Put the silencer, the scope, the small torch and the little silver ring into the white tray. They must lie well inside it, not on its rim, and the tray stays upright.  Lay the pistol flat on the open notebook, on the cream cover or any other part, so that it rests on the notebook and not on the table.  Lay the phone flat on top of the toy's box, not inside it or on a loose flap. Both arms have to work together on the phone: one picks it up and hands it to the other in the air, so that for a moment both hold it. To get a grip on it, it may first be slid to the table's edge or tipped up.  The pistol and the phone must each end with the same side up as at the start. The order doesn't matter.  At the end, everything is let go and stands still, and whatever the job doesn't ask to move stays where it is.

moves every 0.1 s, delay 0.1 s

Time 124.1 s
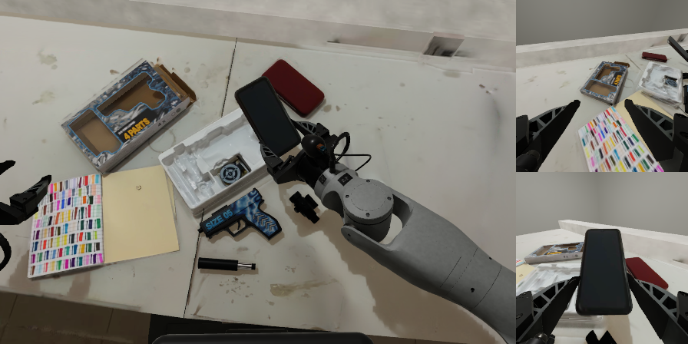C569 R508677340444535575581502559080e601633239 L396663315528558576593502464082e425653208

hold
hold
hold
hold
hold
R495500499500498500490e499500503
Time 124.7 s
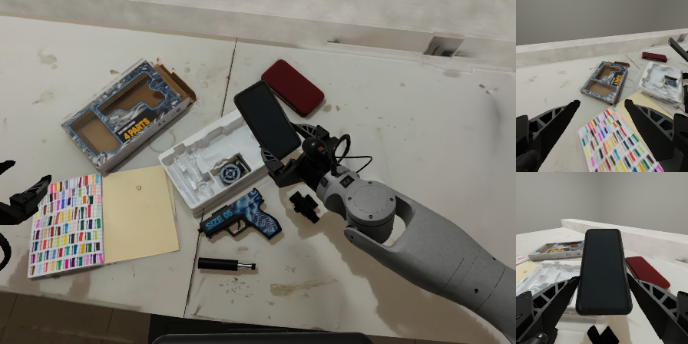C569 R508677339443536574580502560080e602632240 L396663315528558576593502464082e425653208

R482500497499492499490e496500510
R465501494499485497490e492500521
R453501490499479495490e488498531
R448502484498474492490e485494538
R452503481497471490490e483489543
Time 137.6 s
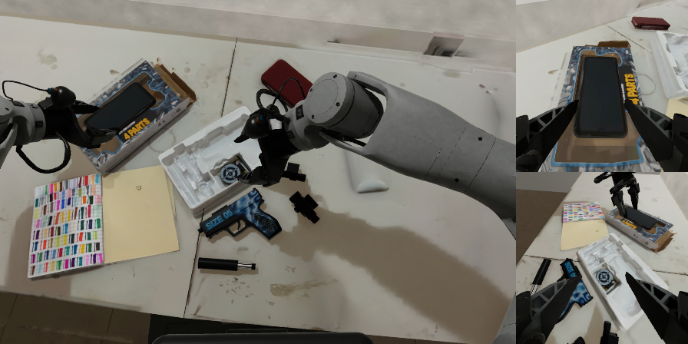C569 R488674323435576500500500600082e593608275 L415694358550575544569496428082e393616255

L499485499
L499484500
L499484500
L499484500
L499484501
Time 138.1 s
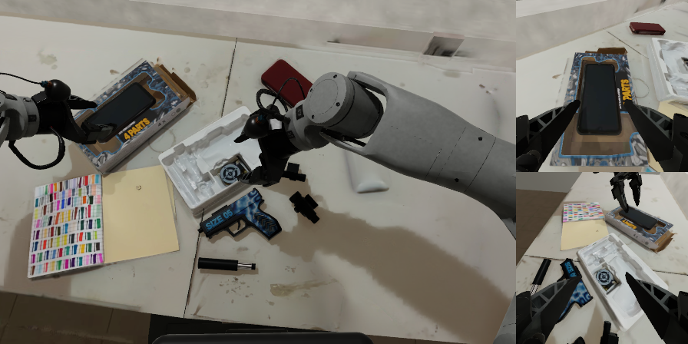C569 R488674323435576500500500600082e593608275 L415687357550575544570496428082e391614253

L500490501
L500495500
hold
hold
hold
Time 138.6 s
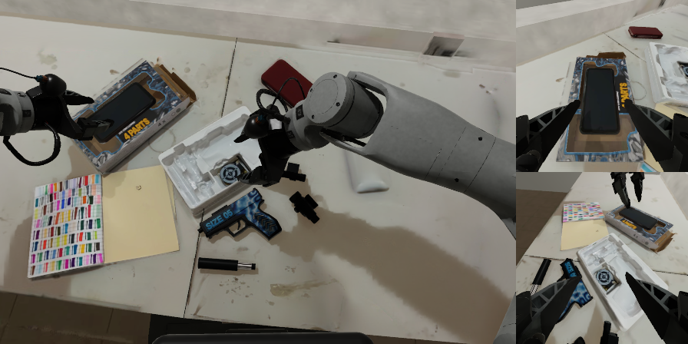C569 R488674323435576500500500600082e593608275 L415684357550575544569496428082e390613253

hold
R500500500500501500500e501500499
R500501500500504501500e503502497
R501503499499507503500e507505492
R503505498499510504500e510508488
R506507498499514503500e513510484
R509508496498516503500e514510481
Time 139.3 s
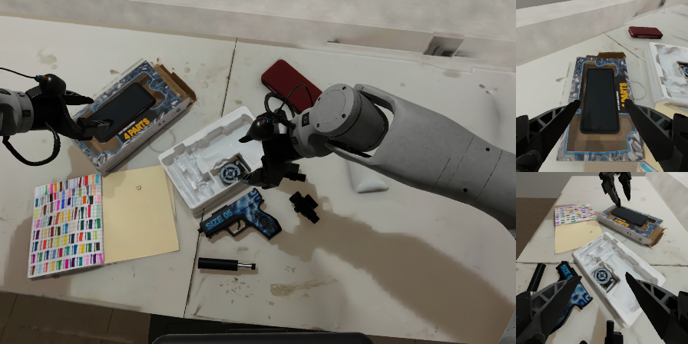C569 R490676324434574509514501599082e597610271 L415684357550575544570496428082e390612252

R514510494497517503500e516510478
R520513493497518501500e517509476
R525515490497519499500e517507474
R529515486496519497500e516505473
R532516483496518495500e515502474
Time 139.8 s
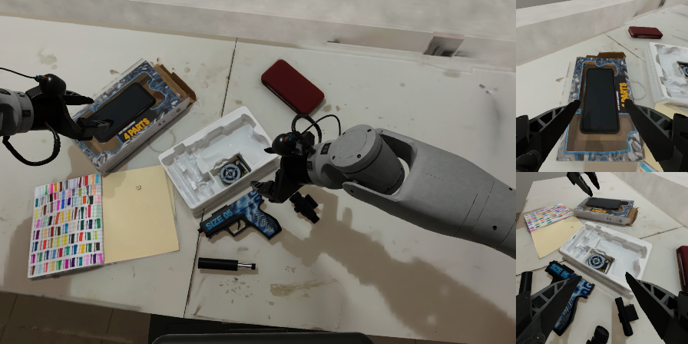C569 R503684320441575530550505586082e605614258 L415684357550575544570496428082e390612252

R533515481496516494500e514500475
R534514478496514493500e513498476
R532512478496512493500e512497478
R529510479496510493500e509496481
R524507482497508494500e508496485
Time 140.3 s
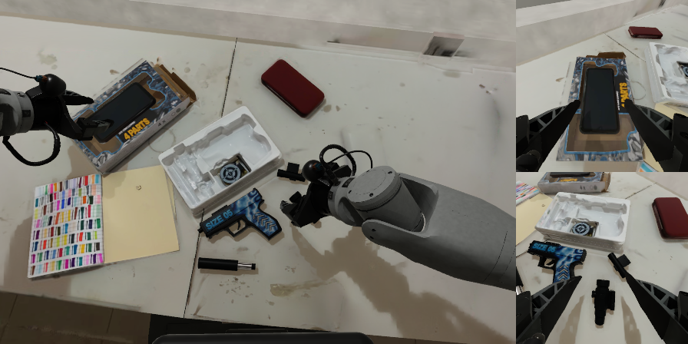C569 R519690312459584537570503572082e611613247 L415684357550575544570496428082e390612252

R517504485498505496500e506496489
R510502491499503497500e503498493
R503500496e501500497
hold
hold
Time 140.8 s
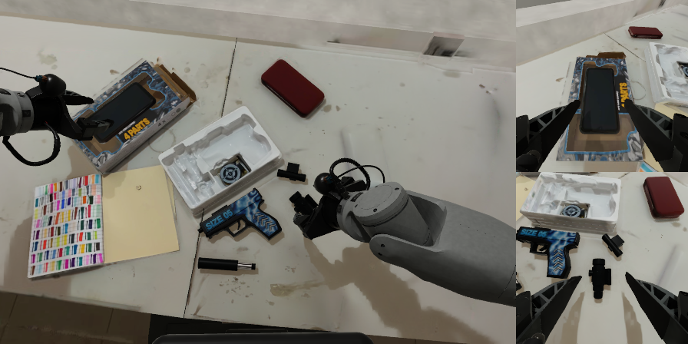C569 R526692306467587537575500566082e613612243 L415684357550575544570496428082e390612252

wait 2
R499509500e499503500
R499528497500501500500e496509502
R500534494e495511502
R501520494e497506500
R500505498
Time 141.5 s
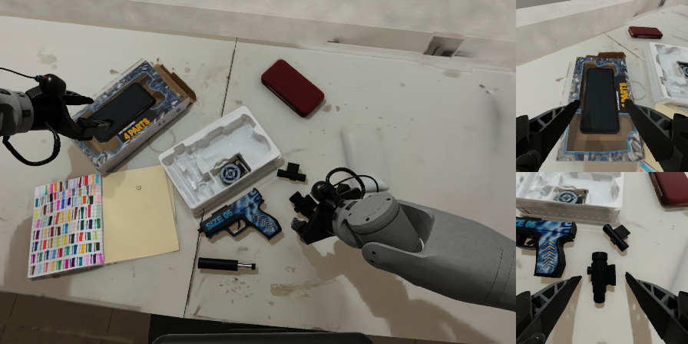C569 R526701306468587538576500566082e612615244 L415684357550575544570496428082e390612252

hold
hold
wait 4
R500500501500500501460
R500500500500500501460
R502500500500500499460
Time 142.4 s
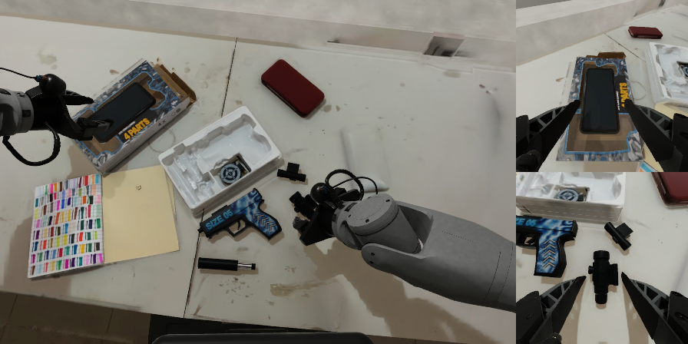C569 R525701305467586537575501566058e611615244 L415684357550575544570496428082e390612252

R502500500500500499476
R501500500500500500480
R501500501500501500480
R501501501500501500480
R501495500
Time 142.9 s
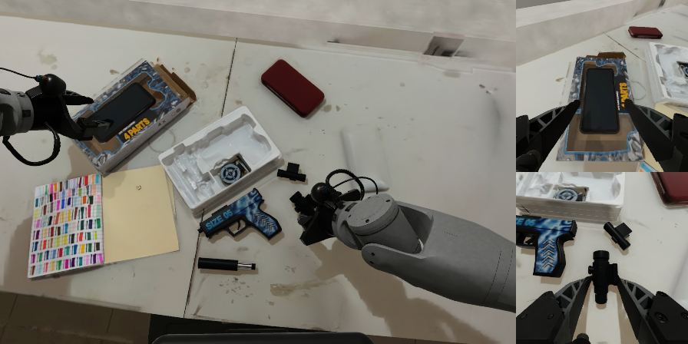C569 R525701305467587538576500565044e612615244 L415684357550575544570496428082e390612252

R500488500
R501484501
R501484502
R502485501
R502489501
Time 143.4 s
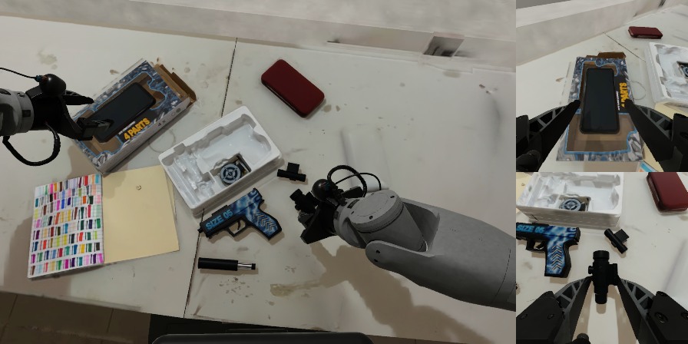C569 R525695305467587537576501565044e613613243 L415684357550575544570496428082e390612252

R501489501
R501487501
R501484502
R502484502
R502485501
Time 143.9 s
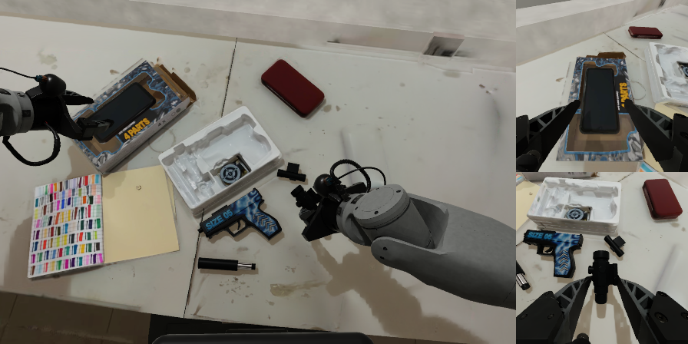C569 R525688305467587537576501565044e614611243 L415684357550575544570496428082e390612252

R502489501
R501495501
R501499501e501495503
Re501495503
R502500501
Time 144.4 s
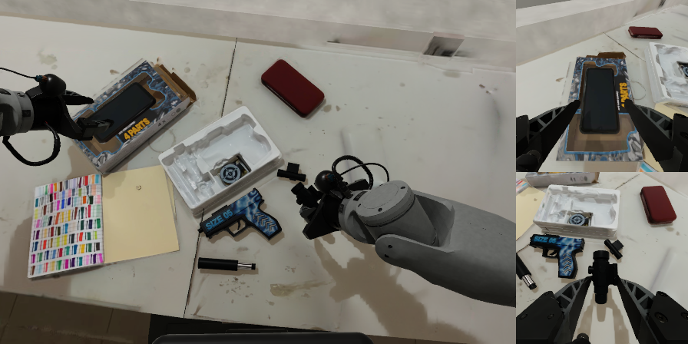C569 R525686305467586538576501565044e614609243 L415684357550575544569496428082e390612252

R502500501
R502500500
R502500500
hold
hold
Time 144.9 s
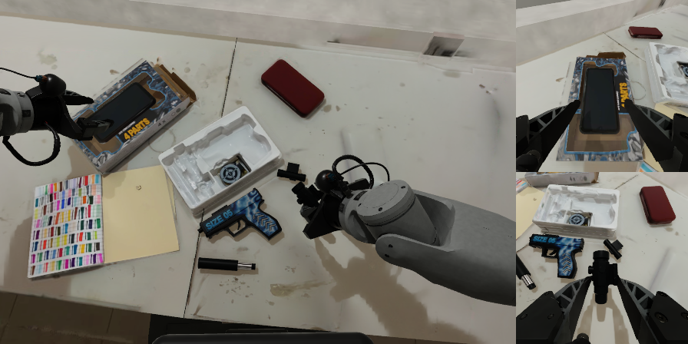C569 R525686305467587538576500565044e614609244 L415684357550575544569496428082e390612252

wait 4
R496501502e498502504
R484503507499498502490e493507513
R467505512498495505490e485513526
R453506517498493506490e476515538
R442504521498492505490e467514548
R434502522498490504490e458508555
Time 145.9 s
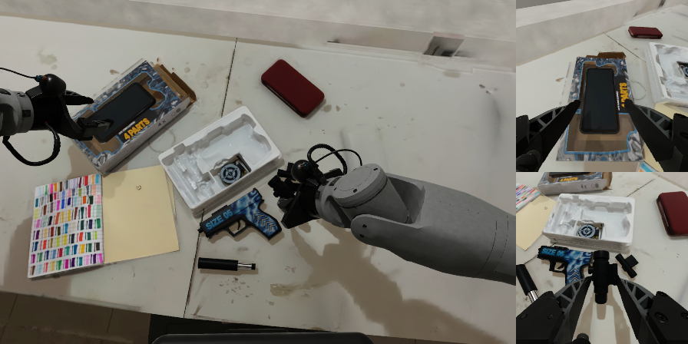C569 R507688312458585531570508571044e604613258 L415684357550575544569496428082e390612252

R432499521499488502490e451499556
R435497521501487499490e447490553
R440495520503488497490e444483548
R449494518505489495490e447478539
R459493516505491495490e453477529
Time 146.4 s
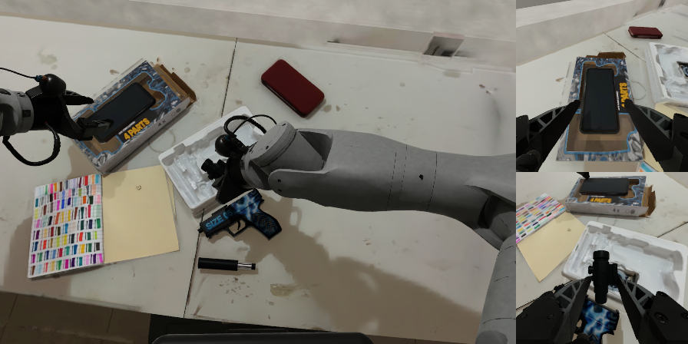C569 R477687321453585523554507584044e582611282 L415684357550575544569496428082e390612252

R470493513504493496490e464481519
R483496509503496497490e478488510
R494499504e491495504
hold
hold
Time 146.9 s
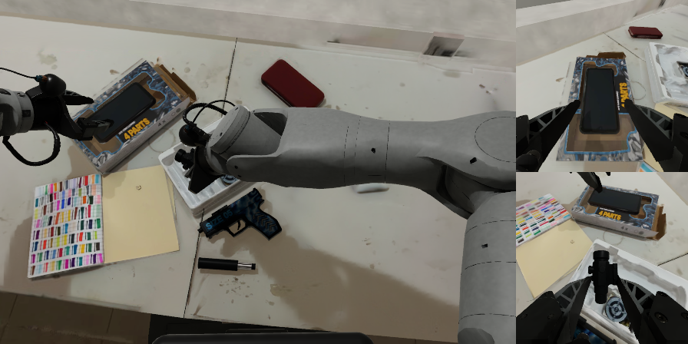C569 R466685325456587523547500588044e569604290 L415684357550575544569496428082e390612252

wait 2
R499513500e496505500
R499536499e491515498
R501544496e490518497
R502526495e495511498
R500506499
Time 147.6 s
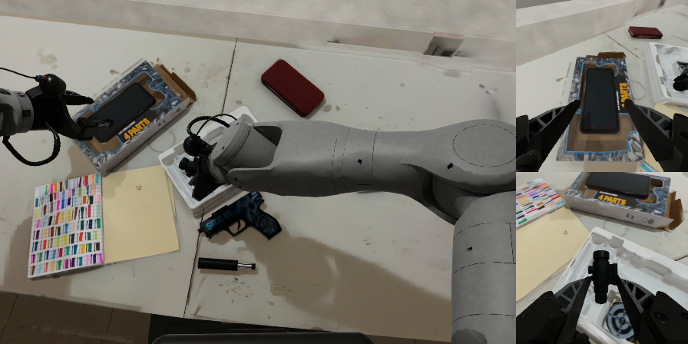C569 R466696325456587523547500588044e566608289 L415684357550575544569496428082e390612252

hold
hold
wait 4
R500501500500500500514
R500503500500500500511
R500503500500500500508
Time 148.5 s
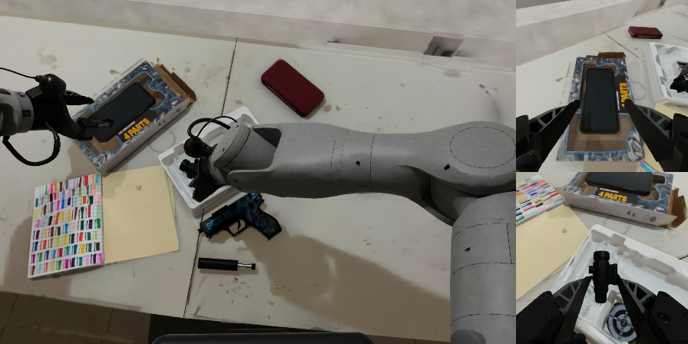C569 R466697325456587523547500588050e566609289 L415684357550575544569496428082e390612252

hold
R500495499
R500489499
R501484501
R502484503
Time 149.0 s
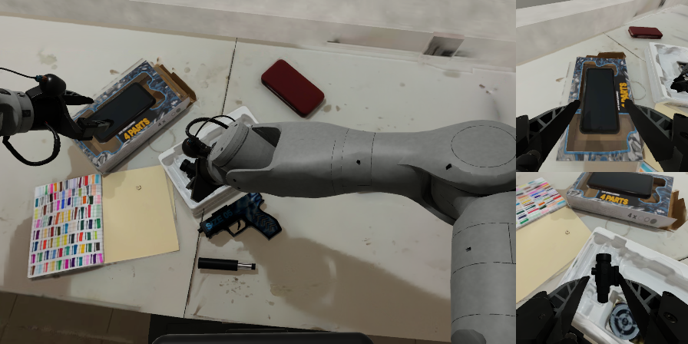C569 R465695324456587523546501589054e566608289 L415684357550575544569496428082e390612252

R501485502
R501485501
R502484501
R502490502
R501497502e500492502
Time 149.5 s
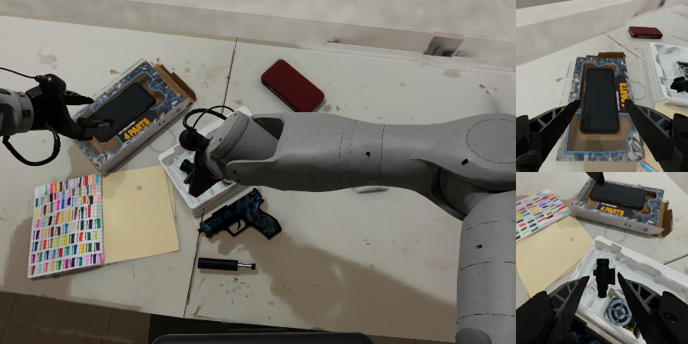C569 R466688324455587523547501589054e568605290 L415684357550575544569496428082e390612252

Re499493502
hold
hold
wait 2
R503500501500499500500e502498500
R511500504501497499500e507495499
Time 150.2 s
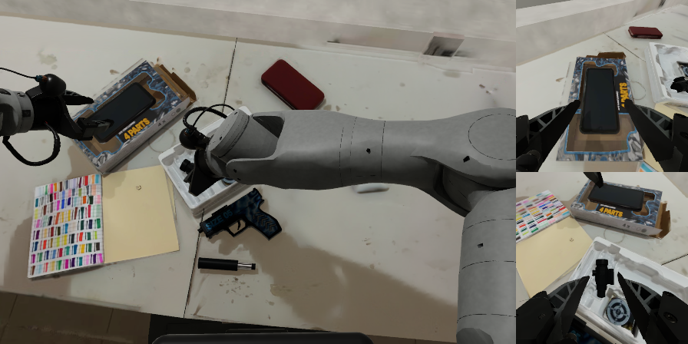C569 R466687325455587523546501589054e568603290 L415684357550575544569496428082e390612252

R523500509502495498500e514492498
R533501511501494496500e519489496
R543502511500493494500e522486495
R550502510500492493500e525484493
R557502509499492492500e527483490
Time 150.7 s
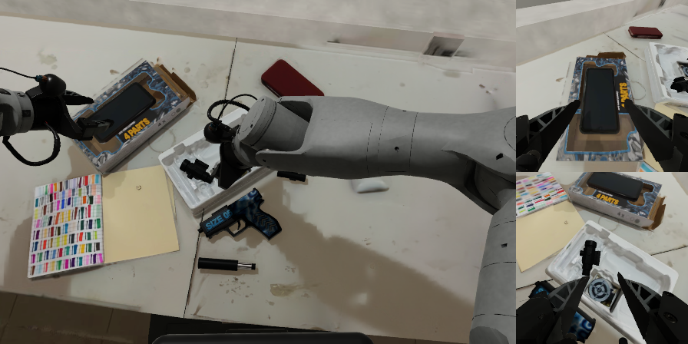C569 R483688329459590518534497594054e577597288 L415684357550575544569496428082e390612252

R561502505497493491500e527484489
R561501502497495491500e526485488
R557500499497496492500e523486487
R550500496496497492500e519489489
R539499497496498494500e514492491
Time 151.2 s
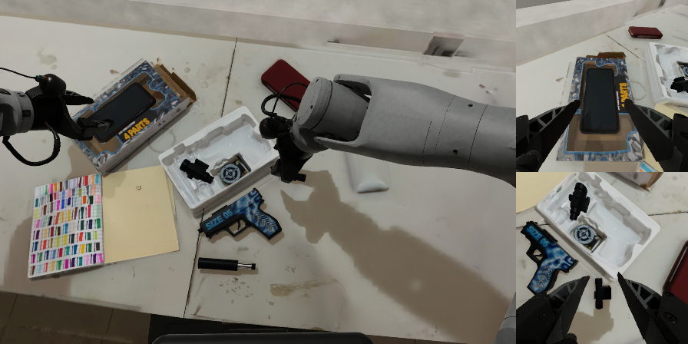C569 R510689328470595509524498597054e588590283 L415684357550575544569496428082e390612252

R523499498498499497500e508496494
R510500500e504498497
R503500499
hold
hold
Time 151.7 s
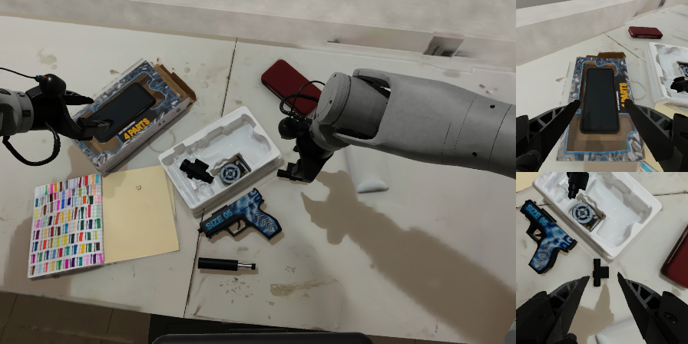C569 R519688327474597506522500598054e591590281 L415684357550575544569496428082e390612252

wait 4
R500514500e496507503
R499539497500499500500e490519506
R500547493e489523506
R502527494e494514503
R501507500
hold
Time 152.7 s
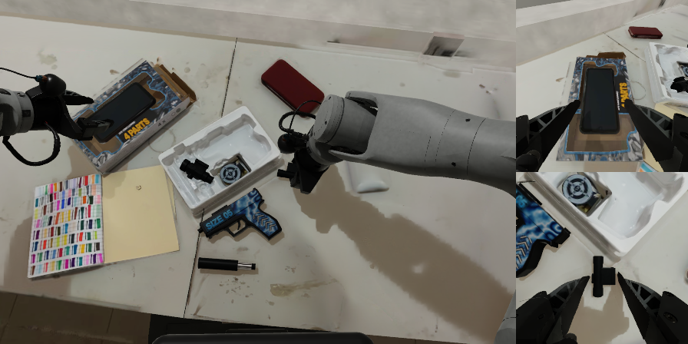C569 R519701326474597505521500598054e589595282 L415684357550575544569496428082e390612252

hold
hold
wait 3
R500500500500499500464
R500500500500499500464
R500500500500500499478
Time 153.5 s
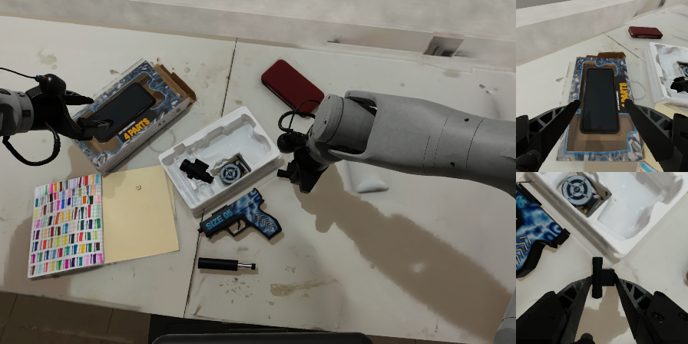C569 R518702326474596505521500598037e589595282 L415684357550575544569496428082e390612252

R501500500500500499482
R501500500500500500482
R501500500500500500482
R501494500
R502488500
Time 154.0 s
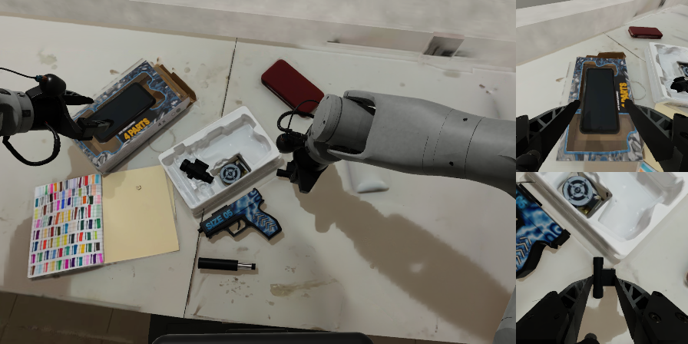C569 R518701326474597505520500598037e589594282 L415684357550575544569496428082e390612252

R501485500
R501484500
R500484500
R500488501
R500489501
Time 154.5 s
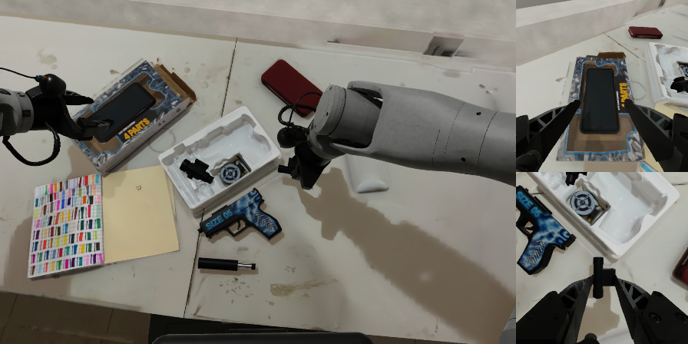C569 R518695326475597505520500598037e590591281 L415684357550575544569496428082e390612252

R501487500
R501484501e501485499
R501484500e501484499
R502485501
R501490500
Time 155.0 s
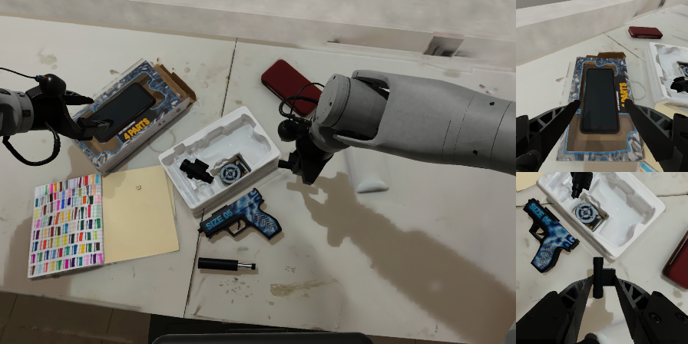C569 R518688326474597505520500598037e591586281 L415684357550575544569496428082e390612252

R501495500
R501498499
hold
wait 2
R495501505500503500490e495501504
R479504517501507500490e480506513
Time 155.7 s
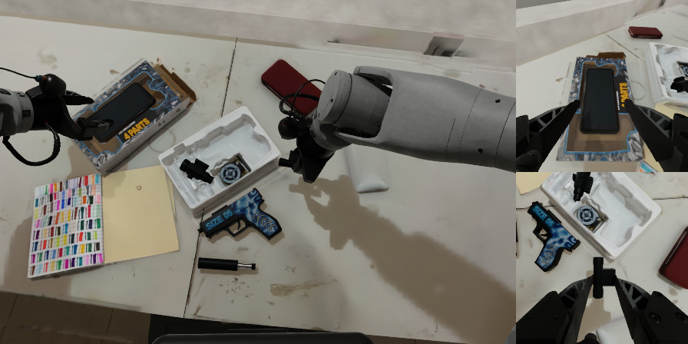C569 R518686326475597505521500598037e590585282 L415684357550575544569496428082e390612252

R460508526501510500490e463512522
R448510525500512500490e454517523
R451510519500512500490e456517519
R466507510499507500490e470512511
R487504504e487506504
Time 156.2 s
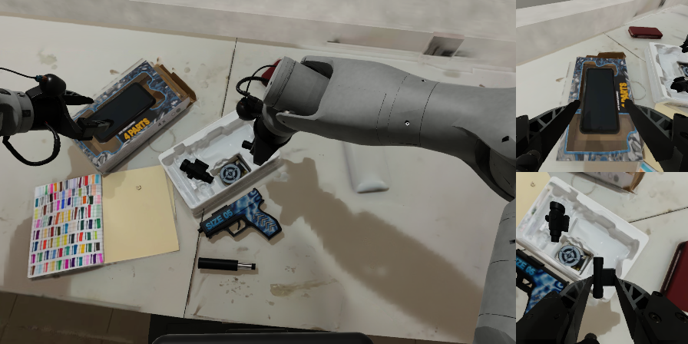C569 R498689337476597510539500592037e574590290 L415684357550575544569496428082e390612252

R498501502
hold
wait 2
R499509500e498505500
R499524499e494512501
R499528498e492513501
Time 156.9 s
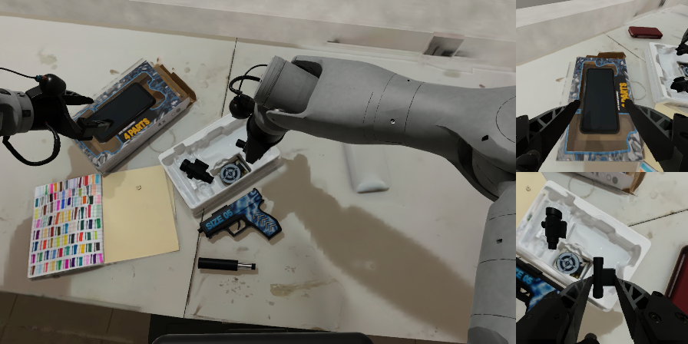C569 R495692338476597510540500592037e571592291 L415684357550575544569496428082e390612252

R501516498e496507500
R501504500
hold
hold
hold
R500502501501500500514
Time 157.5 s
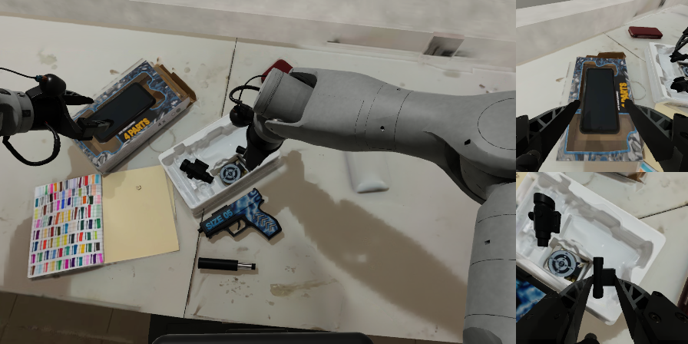C569 R496698337476597510540501592037e569595291 L415684357550575544569496428082e390612252

R500503501501500500511
R500502500500500500507
Re497496501
R500495500
R500488501
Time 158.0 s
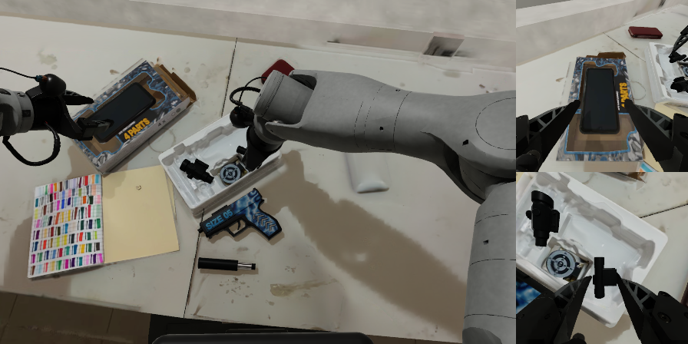C569 R495698337476597510540500592047e569595291 L415684357550575544569496428082e390612252

R500485501
R500484501e499482501
R500484501e498479501
R501486502
R500493501
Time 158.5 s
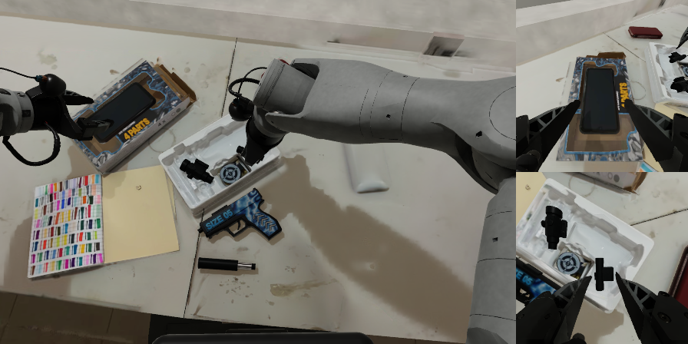C569 R495690337476597510540500592047e569588292 L415684357550575544569496428082e390612252

hold
hold
hold
R506500502e504500499
R519499506e514500496
R537497511500502501500e527501491
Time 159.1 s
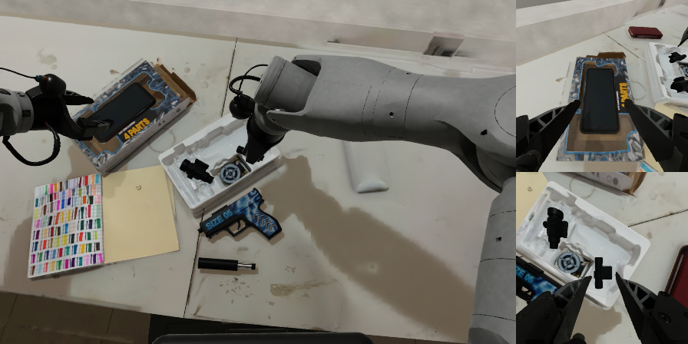C569 R497690338476597510540500592047e571587291 L415684357550575544569496428082e390612252

R554496512500503501500e538501485
R568497511500503500500e545502479
R576497507499503499500e547503474
R582497500499504498500e546503469
R582498493499505497500e544502466
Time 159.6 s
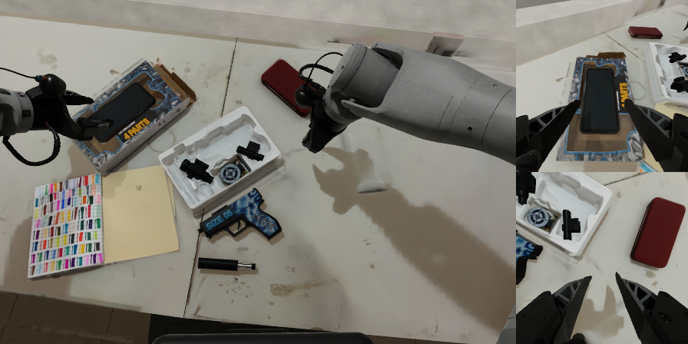C569 R531688342478597511544500590047e590588281 L415684357550575544569496428082e390612252

R577499488498505497500e538502465
R566499486497504497500e530502468
R552499486498503497500e522502474
R530499490e513501484
R510500495e505500494
